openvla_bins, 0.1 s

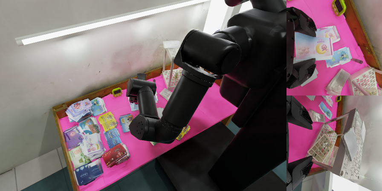R 431 -143 1106, -53 -6 85, 77 -45 45, 82. L -8 44 1130, 7 24 97, 99 6 -9, 71. Camera 919, 0 -68 -73

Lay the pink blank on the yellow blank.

128 128 128 128 128 128 255 134 131 124 128 130 131 202
